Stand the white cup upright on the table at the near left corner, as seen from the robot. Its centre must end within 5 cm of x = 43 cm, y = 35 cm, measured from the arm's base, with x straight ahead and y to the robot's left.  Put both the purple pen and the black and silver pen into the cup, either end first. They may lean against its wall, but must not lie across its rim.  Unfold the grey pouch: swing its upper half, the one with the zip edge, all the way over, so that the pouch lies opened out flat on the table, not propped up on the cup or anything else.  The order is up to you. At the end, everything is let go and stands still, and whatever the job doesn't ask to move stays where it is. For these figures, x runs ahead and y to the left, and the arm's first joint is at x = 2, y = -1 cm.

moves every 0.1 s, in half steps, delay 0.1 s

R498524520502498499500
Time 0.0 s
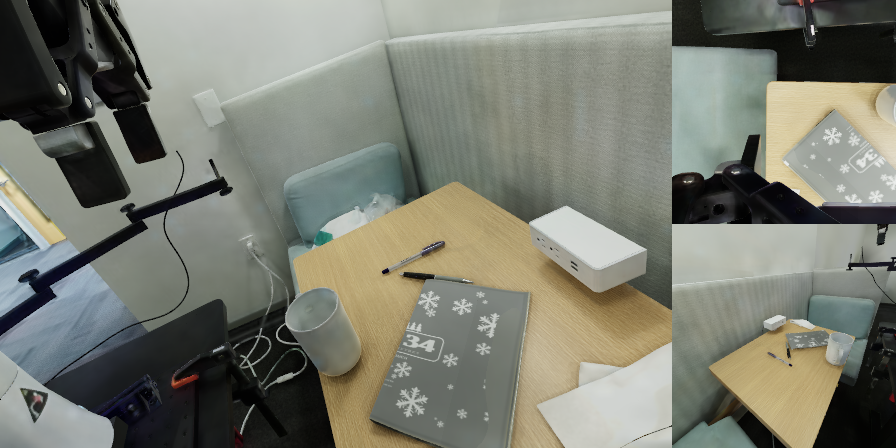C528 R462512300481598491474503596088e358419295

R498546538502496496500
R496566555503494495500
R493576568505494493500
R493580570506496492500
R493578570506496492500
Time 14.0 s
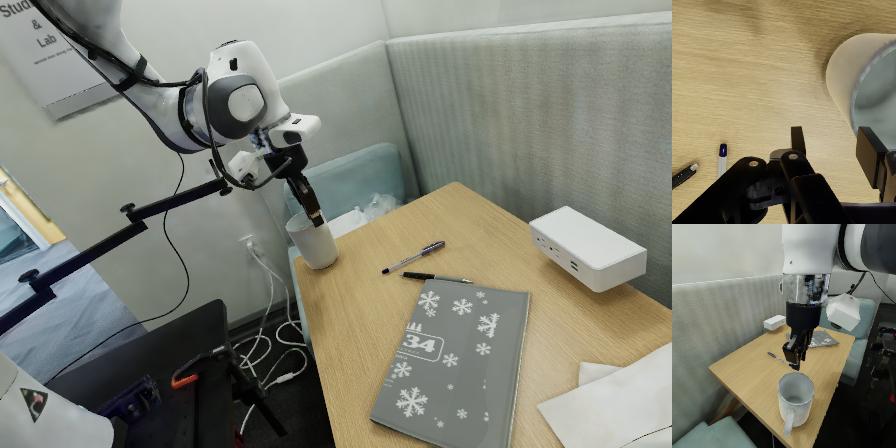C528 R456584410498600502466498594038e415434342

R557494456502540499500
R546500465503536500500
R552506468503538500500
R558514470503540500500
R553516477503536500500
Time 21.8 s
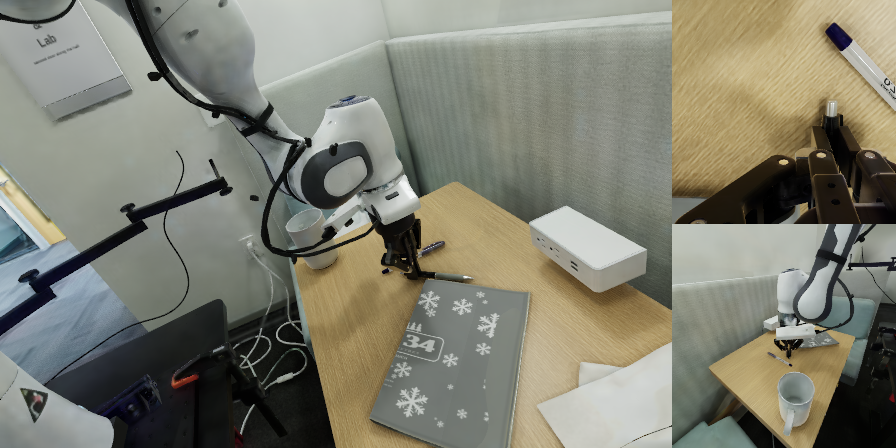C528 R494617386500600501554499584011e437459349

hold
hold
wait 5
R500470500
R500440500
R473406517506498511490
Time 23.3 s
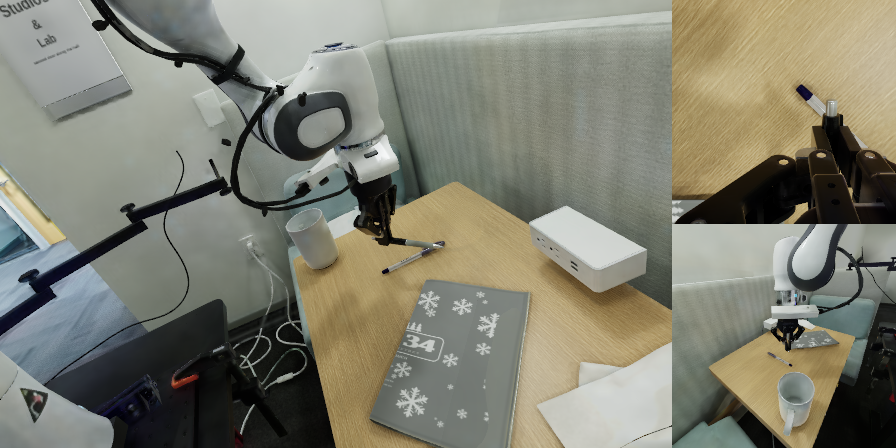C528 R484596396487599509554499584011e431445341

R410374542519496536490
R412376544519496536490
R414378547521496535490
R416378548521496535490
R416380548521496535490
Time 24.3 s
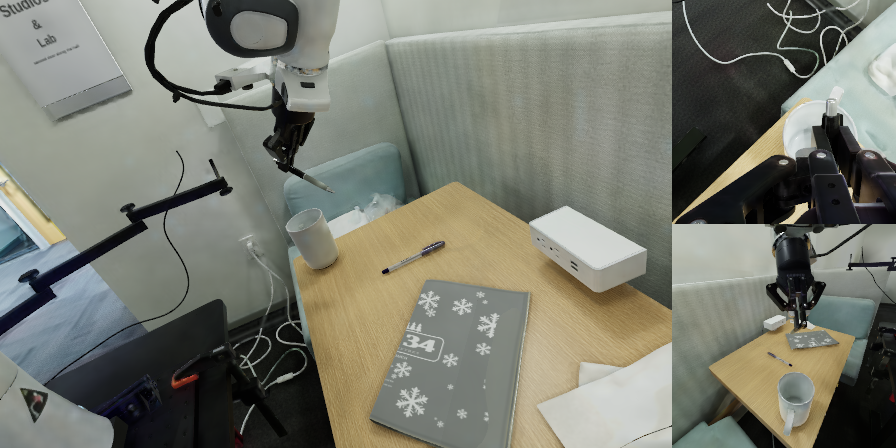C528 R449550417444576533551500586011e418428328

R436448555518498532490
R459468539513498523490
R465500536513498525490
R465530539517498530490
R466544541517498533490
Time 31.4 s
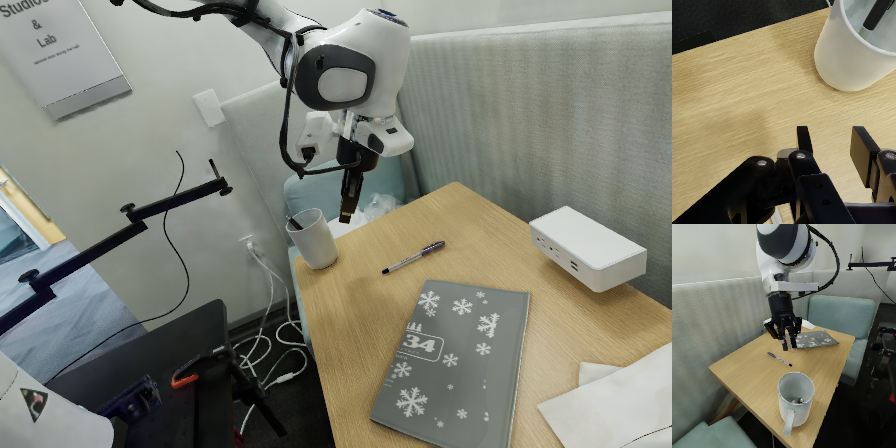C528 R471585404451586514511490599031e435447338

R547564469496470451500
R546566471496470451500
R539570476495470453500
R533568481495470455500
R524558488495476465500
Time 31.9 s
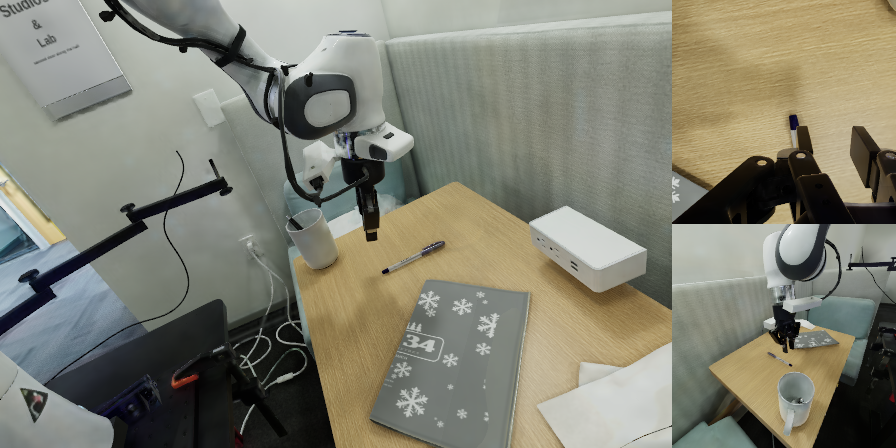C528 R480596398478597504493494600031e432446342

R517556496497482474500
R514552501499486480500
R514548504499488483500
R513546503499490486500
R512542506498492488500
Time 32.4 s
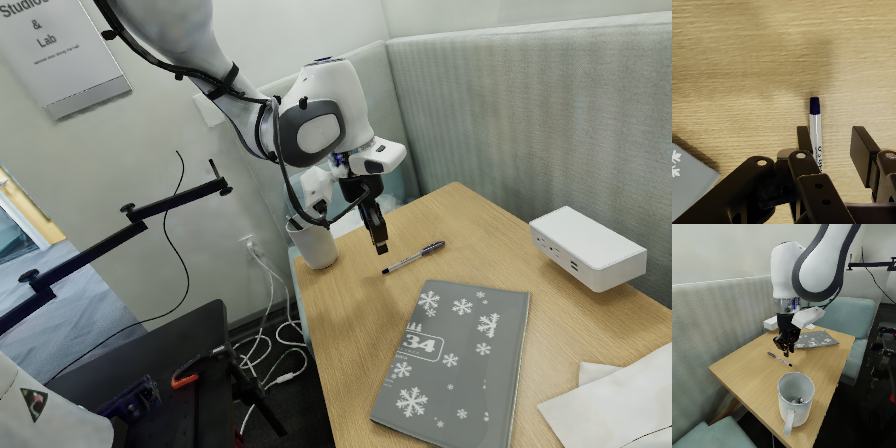C528 R482603395492600501483498599031e431448346

R511540507498494488500
R509538508498494488500
R509538508498494488500
R506534508500494490500
R506530508499494493500
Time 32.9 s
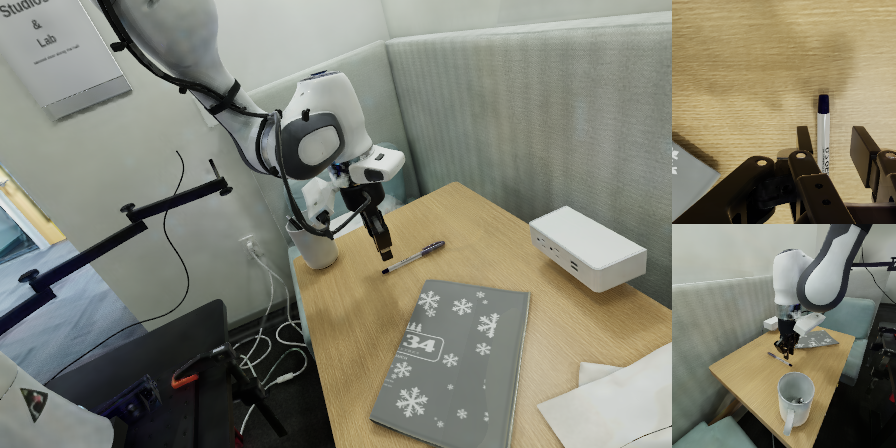C528 R483607395497600500481500598031e430451349

R506524508501494494500
R506520508499496496500
R508518509
R505518509
R505516509
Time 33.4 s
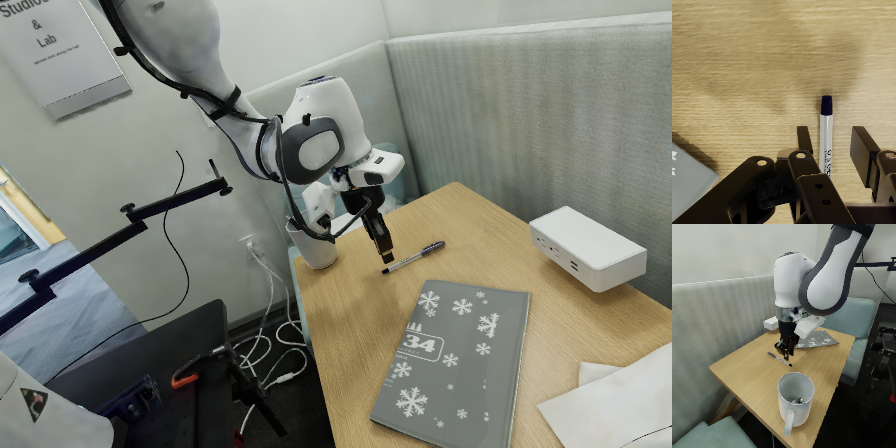C528 R484608395498600499480500598031e430452350

R505514509
R506508508
R507504505
R507500502
hold
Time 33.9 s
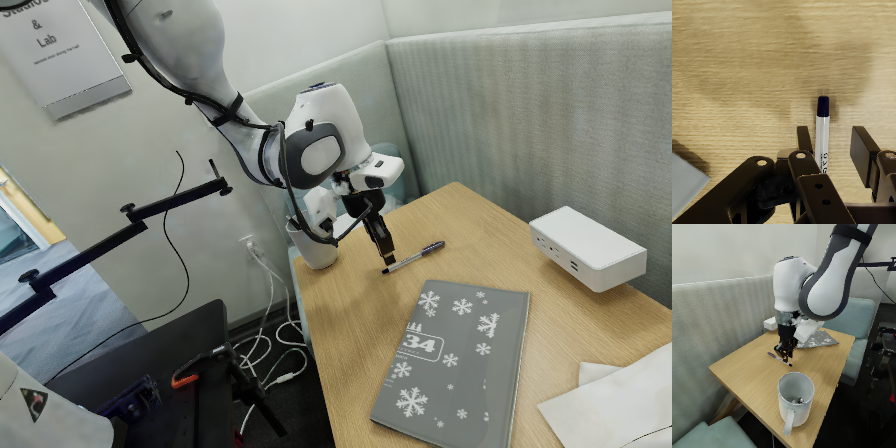C528 R484610396500600499478501598031e431454351

hold
hold
hold
hold
hold
hold
hold
R496498498
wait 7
R500504500
R501510502500498500500
R503512503
R504518505
R507524505503496500500
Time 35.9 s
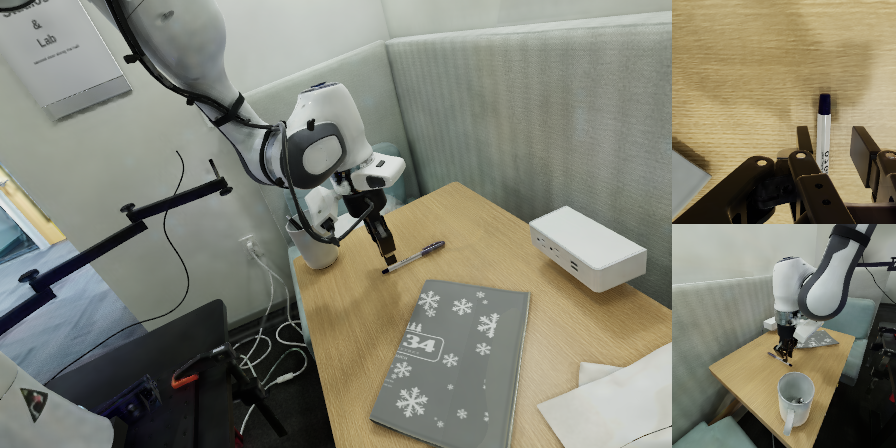C528 R484610396499600499478501598031e431454351

R508524506
R510528510
R513528510
R514528511
R514528511
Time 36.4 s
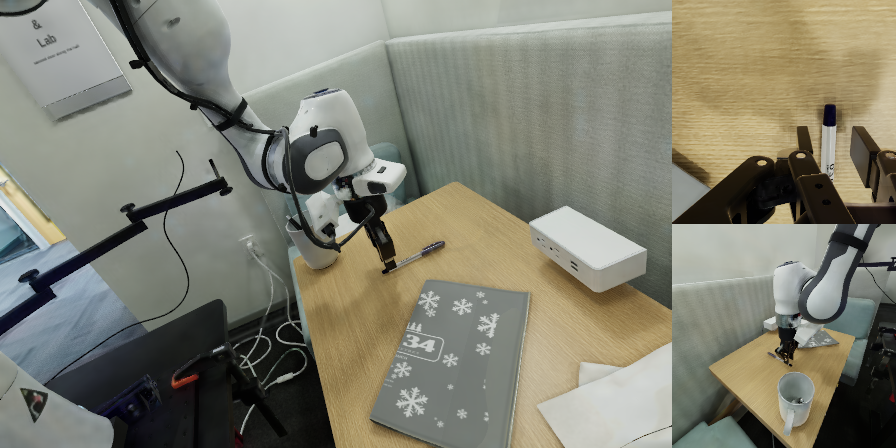C528 R483613395498600498478501598031e432455352

R516528513503496497500
R516528513505496496500
R516528513505496496500
R516526513505496496500
R516526513505496496500
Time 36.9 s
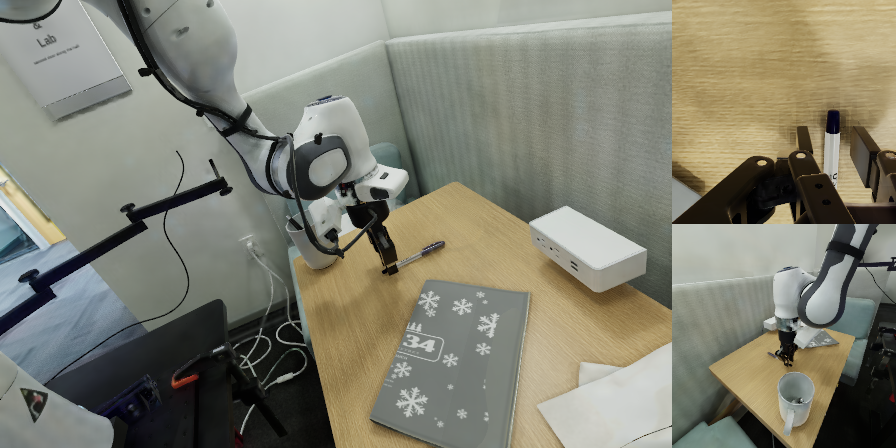C528 R483616395498600498478502598031e433458353

R516524513505496496500
R516524513505496496500
R514526511505496496500
R514526511505496496500
R514530511505496496500
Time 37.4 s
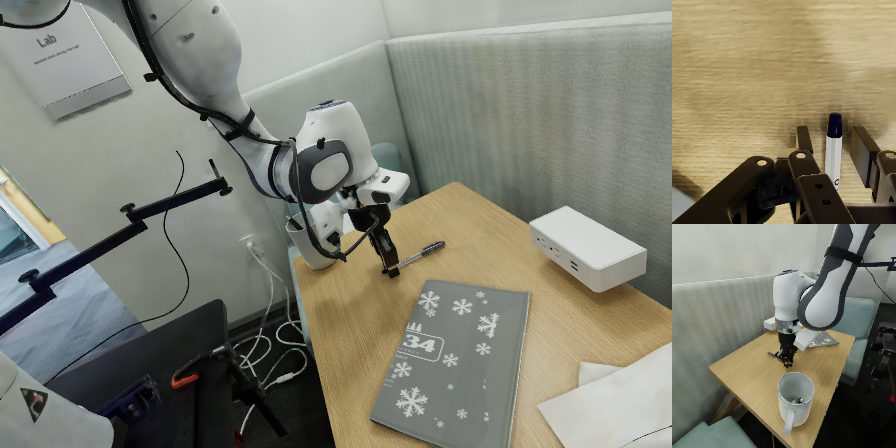C528 R484618395498600498478502598031e433459353

R514534511505496496500
R514538511505496496500
R514542511505498496500
R512546511
R500500500500500500500
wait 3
R500500500500500500488
R500500500500500500488
R500500500500500500491
hold
hold
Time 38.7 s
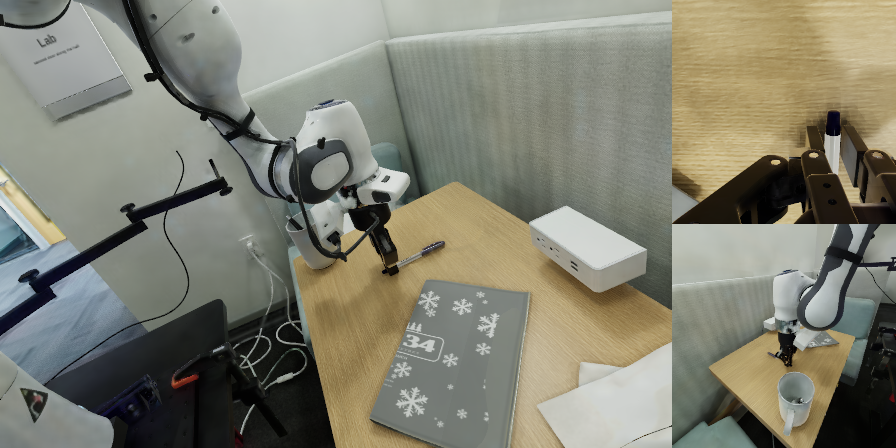C528 R484618395498600498478502598018e433459353

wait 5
R500502500500500500482
R500502500500500500482
R500502500500500500485
R500502500500500500492
R500502500500500500492
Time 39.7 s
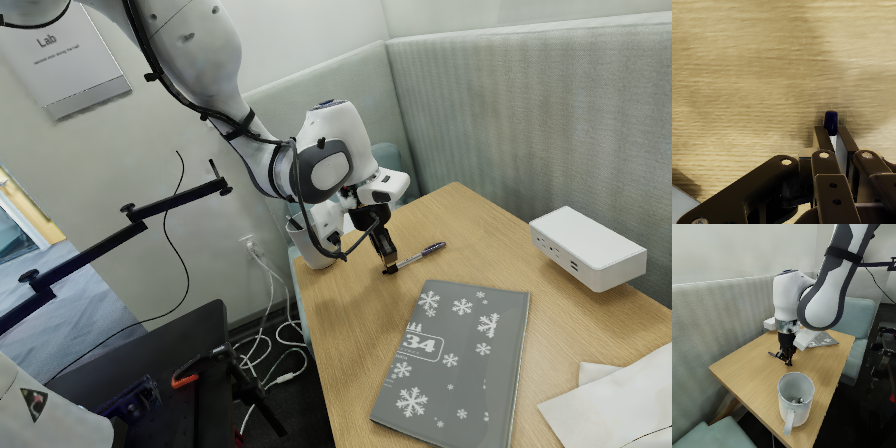C528 R484618395498600498478502598008e433459353

R500502500500500500492
hold
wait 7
R500470500
R500440500
R476402509499502511492
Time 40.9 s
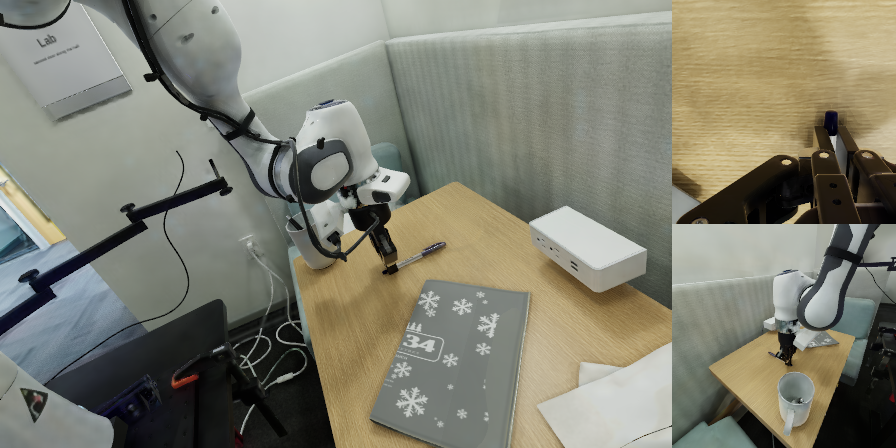C528 R484617395498600498478502598008e432458353

R451370516498504523492
R431346526498506533492
R419338530499506537492
R416338527500506538492
R421344523500506538492
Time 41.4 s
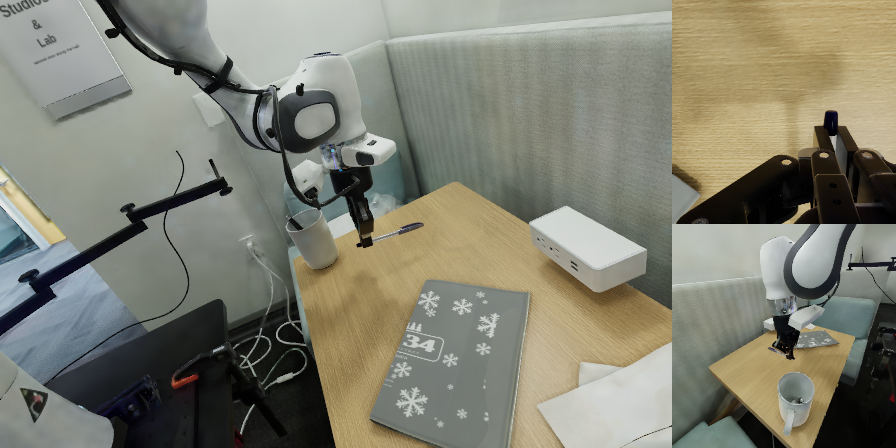C528 R474597401482598495481501598008e427447348

R427348524499506540492
R432352527499508540492
R436354532499508540492
R438358532496508539492
R438360535494510541492
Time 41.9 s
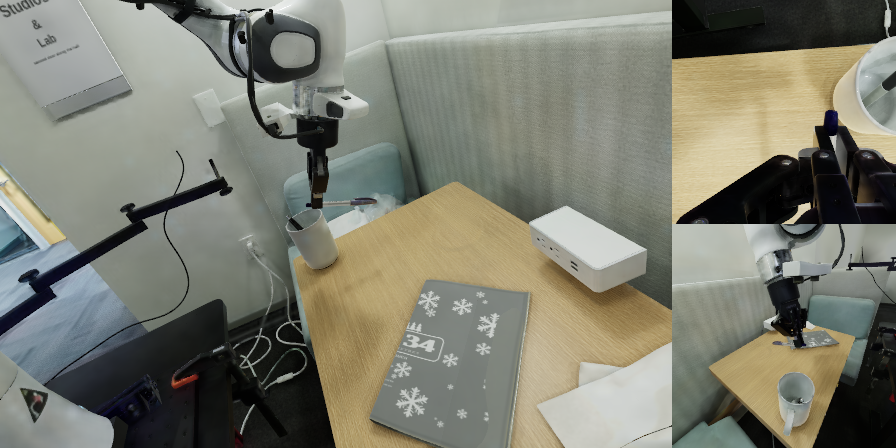C528 R458571407456590495484498599008e422437341

R439362537494510541492
R433370542493512542492
R427378544491514543492
R427412544490514542492
R429444543490512542492
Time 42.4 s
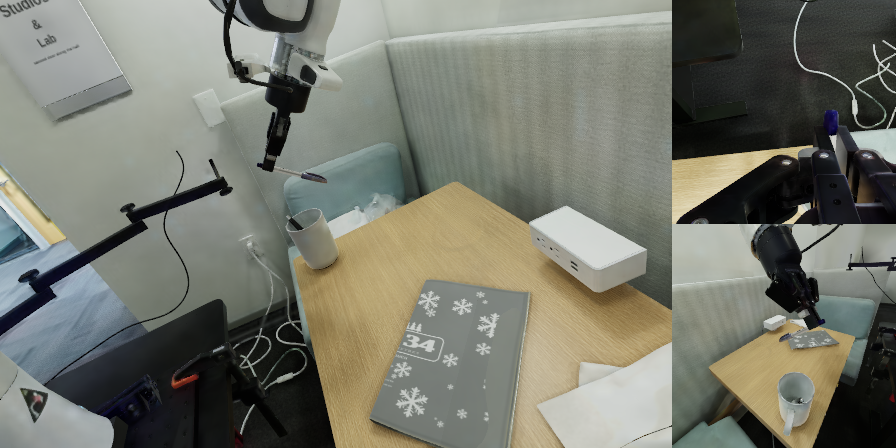C528 R441547415431573496488495599008e421436340

R447472536489512534492
R467518532488512536492
R483552530488512539492
R499558524488510533492
R521570519490510532492
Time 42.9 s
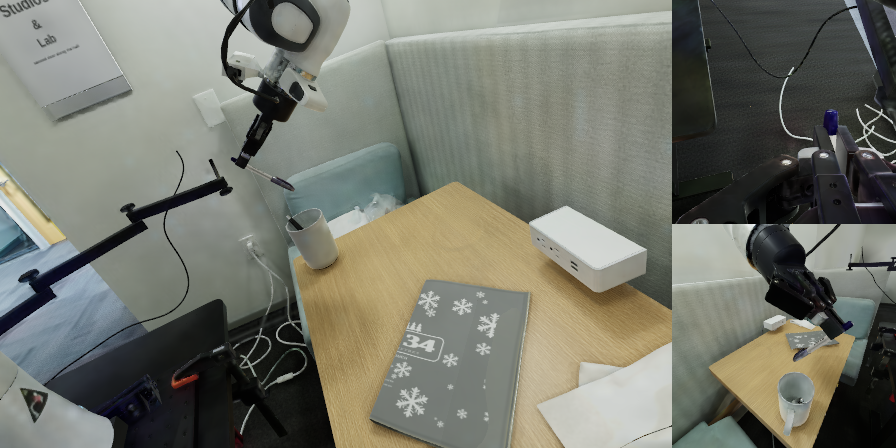C528 R428545421416554497494495600008e425442343

R538574515490510532492
R550576514491508533492
R546556512495506525492
R546562512495506517492
R546566512496504511492
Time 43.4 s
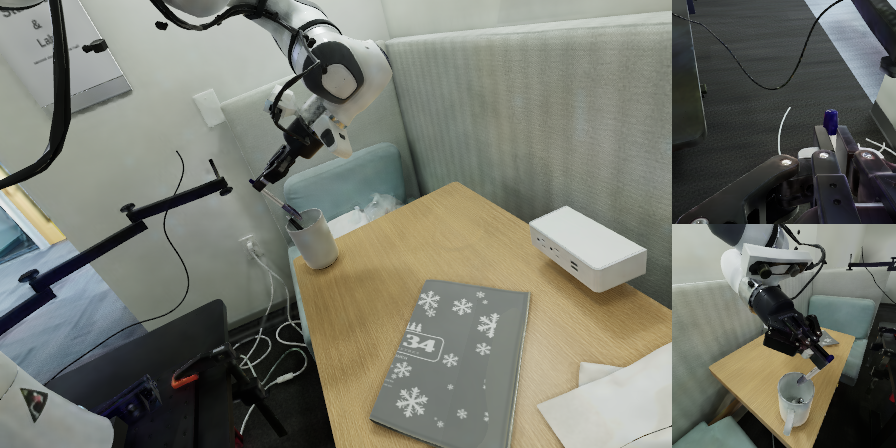C528 R430560422407538499498499600008e436459350

R542562510498502507492
R540566508
R539566504
R540560501
R539552497
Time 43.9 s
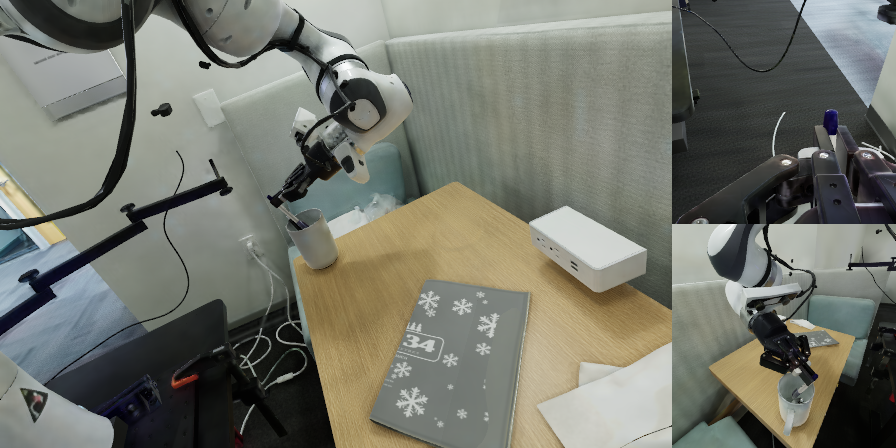C528 R433572424406533501500498600008e441472352

R536538494
R534532491495498497492
R531526488495498497492
R528524487495496497492
R529524484493496495492
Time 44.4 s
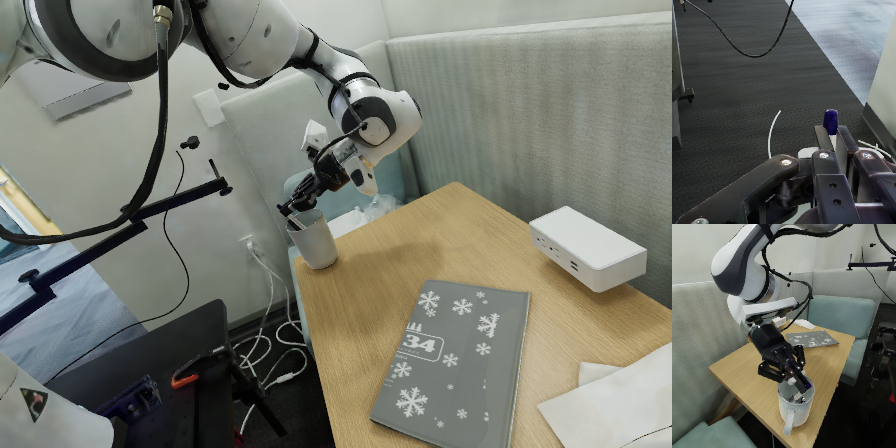C528 R435579425405532502501497600008e443480353

R529524484493496495492
R527524486493496495492
R527524486493496495492
R526520484493496495492
R526514484493496495492
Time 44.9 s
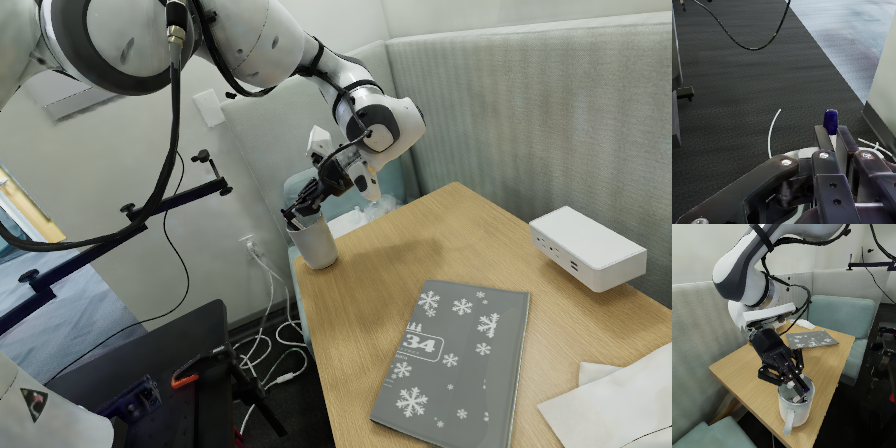C528 R436582426405532502501497600008e443483354

R525510483493496495492
R523506484493496495492
R522506482493496495492
R522506482493496495492
R520504486495498497492
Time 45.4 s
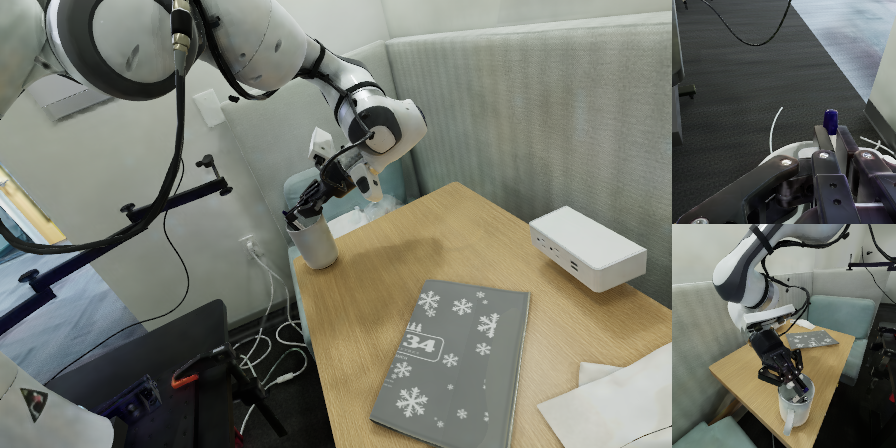C528 R437583425405532501500498600008e444485354

R515500493
R509500498
hold
R497498503
R495498504
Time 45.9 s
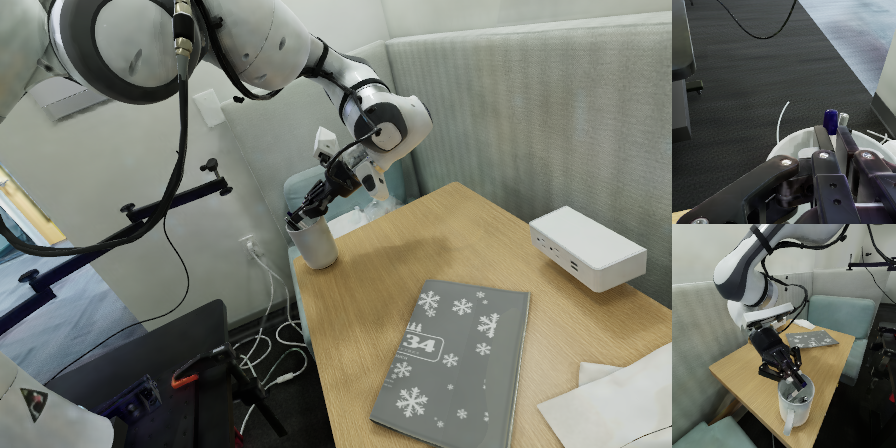C528 R439584423406534500500500600008e444486353

R497498503
hold
hold
hold
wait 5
R498498501500500500515
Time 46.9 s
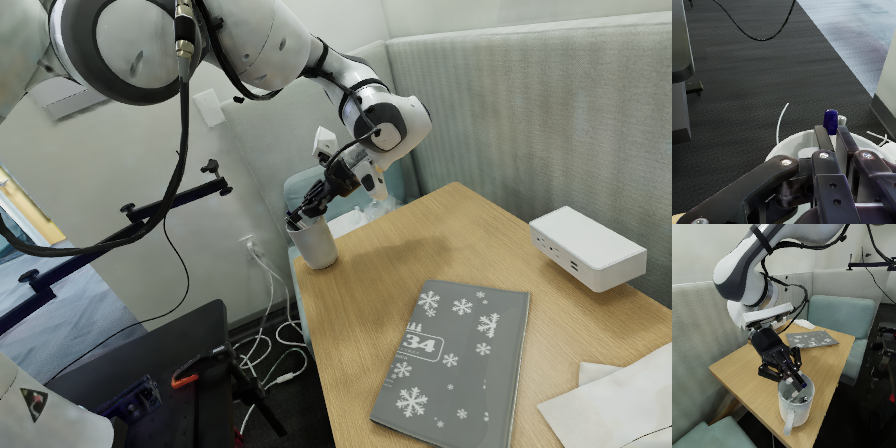C528 R439584423406533500500500600008e444486353

R498498501500500500515
R500496500500500500514
R500494500500500500505
R520462486502496496500
R541430474503494495500
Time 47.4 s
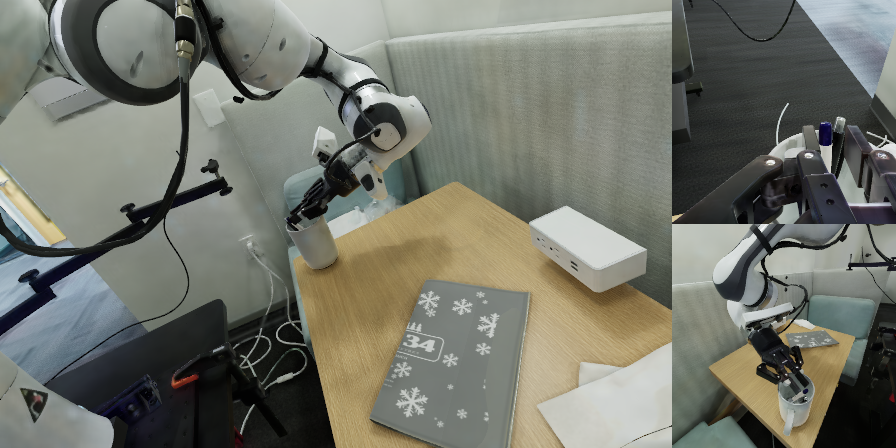C528 R439583424406533500500500600023e444485353

R556432452508488491500
R564444433511484486500
R562466418516480485500
R541482433511484488500
R536492430512482490500
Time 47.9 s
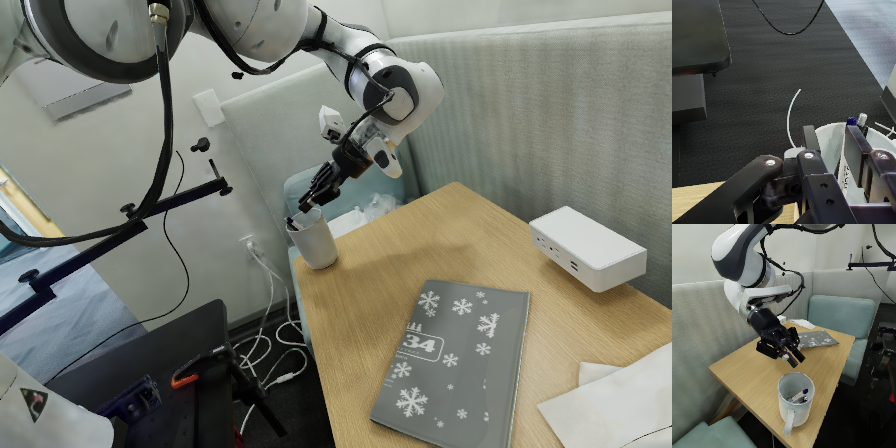C528 R450575415409540495492496600023e446480350

R533498424514480489500
R540500416514476486500
R531494431512482490500
R534494428514482489500
R539496424515480487500
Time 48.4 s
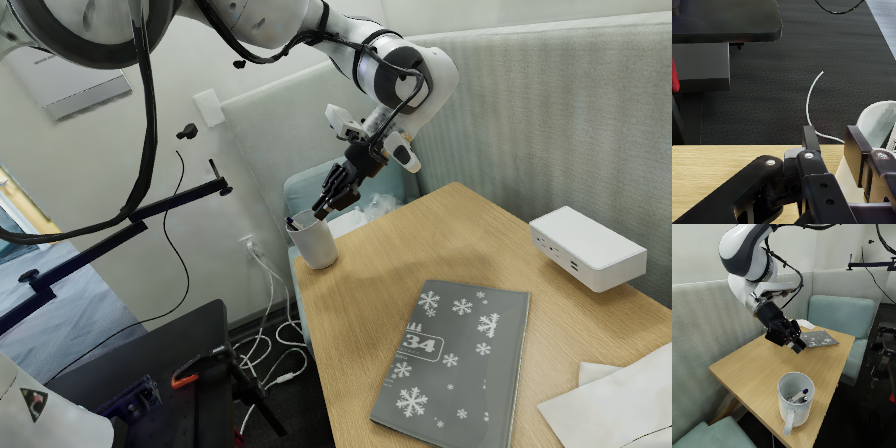C528 R458577403413547488481491598023e447477347

R544502415516478485500
R534502434514484486500
R535504432514484486500
R537506428516482485500
R545508419517478483500
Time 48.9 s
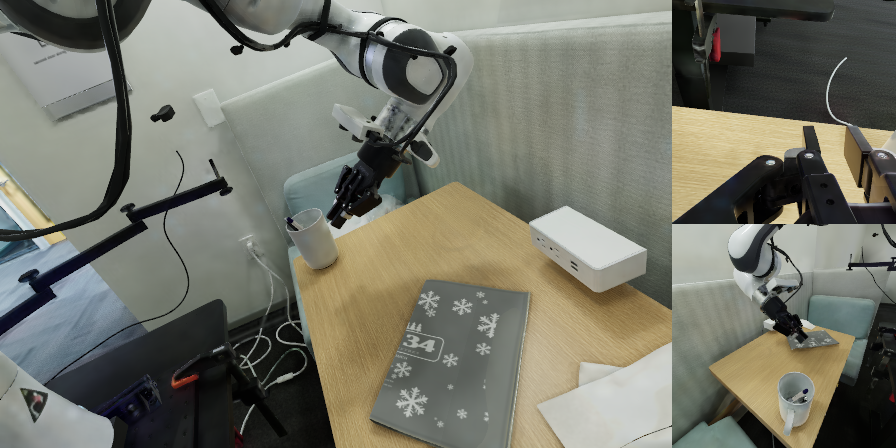C528 R467578391418554482470486594023e447473344

R532504435515482487500
R535504432515482487500
R537508428516480485500
R545512419517478483500
R531506433514482486500
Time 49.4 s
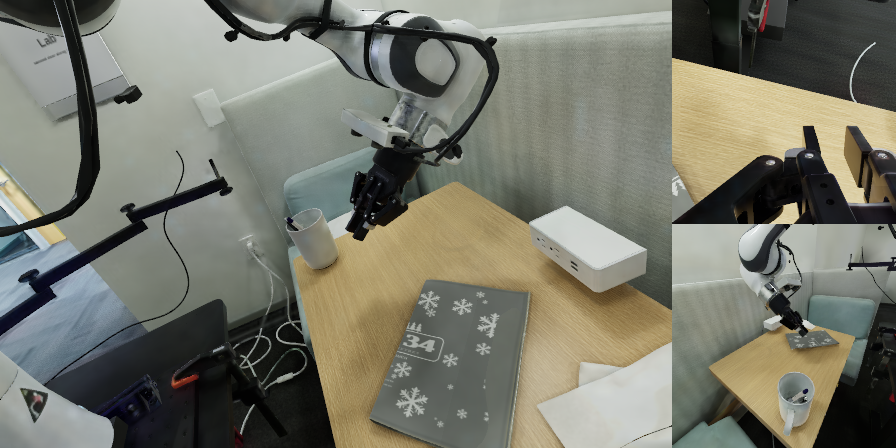C528 R476581379425562477459483589023e448469340

R532506432515482487508
R534508428517480486508
R542512419517476483505
R531508433514482489500
R530508432514482489500
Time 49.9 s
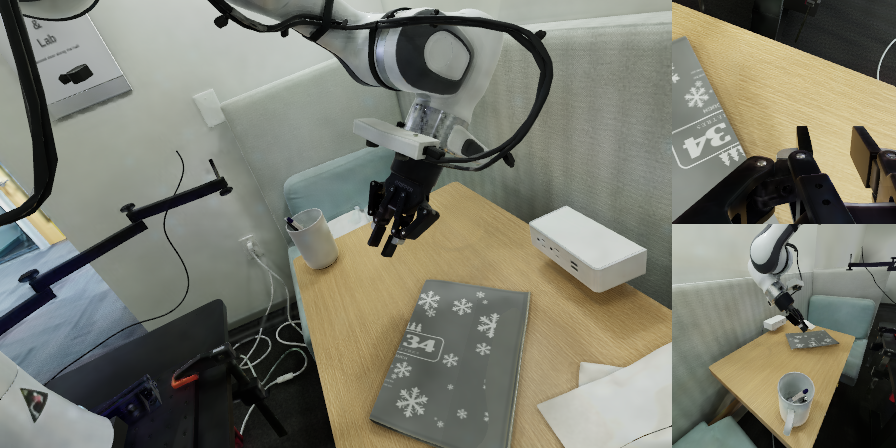C528 R485585367433570474448481583031e448465337

R536512430515480487500
R542516422517476483500
R529510435515480487500
R528510433515480487500
R533512429514478486500
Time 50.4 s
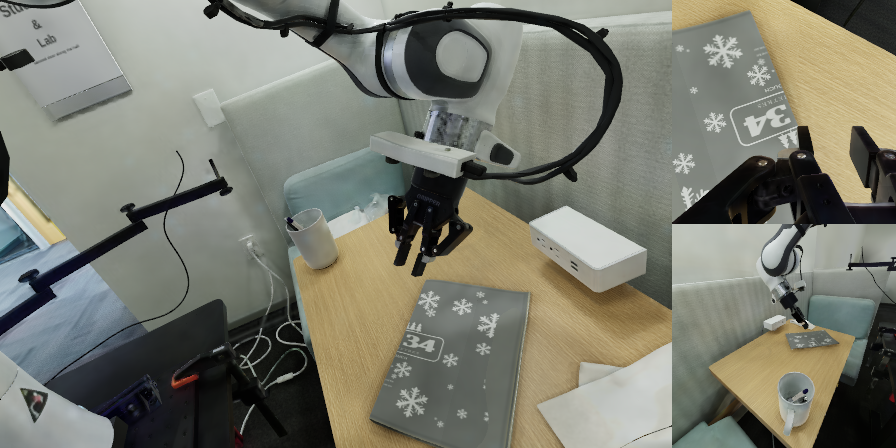C528 R494589356441576473438479576030e449462333

R539516422516476485500
R528510436514480489500
R528512433514480489500
R532516432514478486500
R539522424516476485500
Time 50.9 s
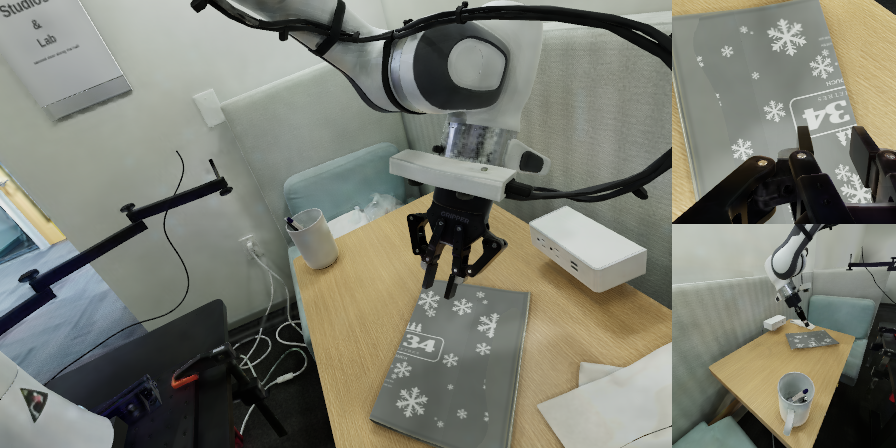C528 R502593345451583473429480568030e449461328

R526514437514480489500
R526518437514480489500
R529524435514478486500
R532528432516476485500
R524524441513480487500
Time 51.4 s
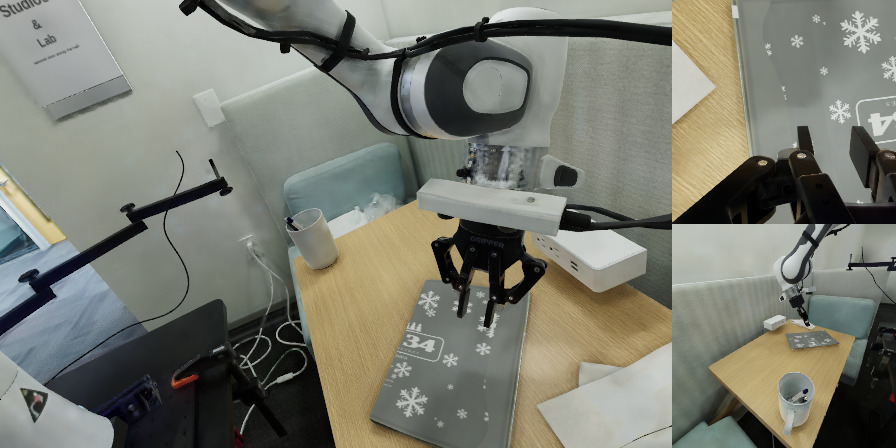C528 R511600334461588474421482558030e451460324

R516526450511484491500
R512528461508486494500
R510530468506488495500
R510532471505490496500
R510530474505490496500
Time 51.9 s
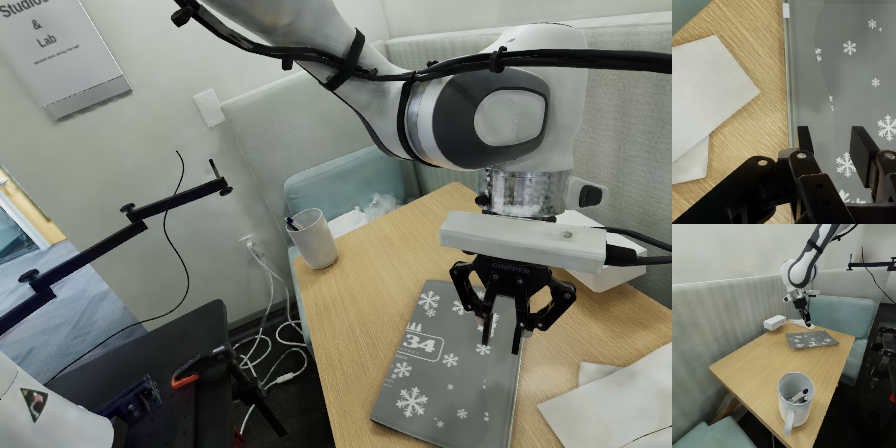C528 R514605327466591476416483552030e452461321

R511526476505492496500
R511520478505492496500
R512518480503492495500
R514518479503492495500
R512518480503492497500
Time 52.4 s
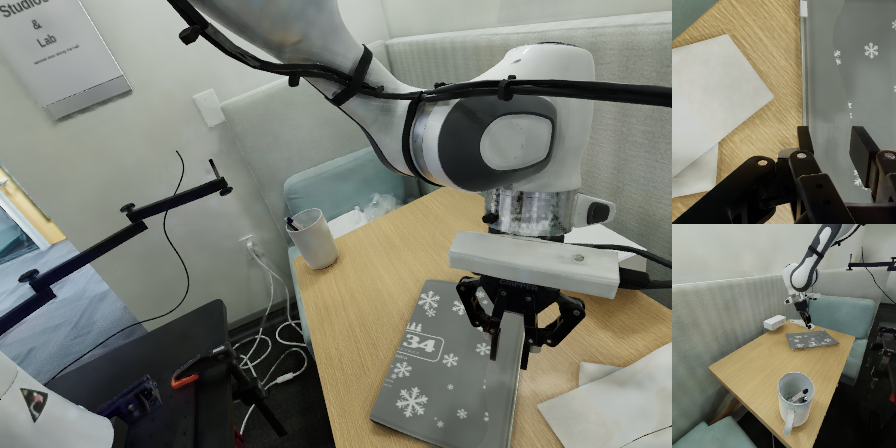C528 R516609324468592477415483550030e453463320

R510514481503492497500
R510510484503494497500
R510506487503494497500
R510504490503494497500
R510504490502494499500
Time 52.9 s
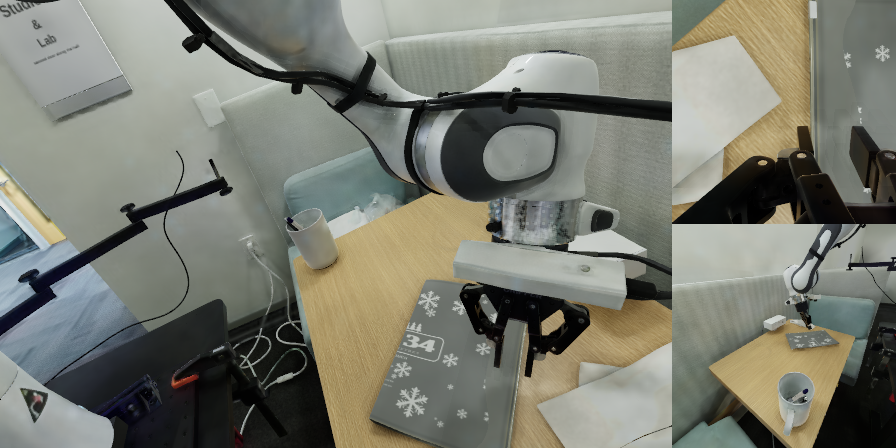C528 R516610323469592477415483550030e454464319

R508504491502494499500
R506502492
R505502493
hold
hold
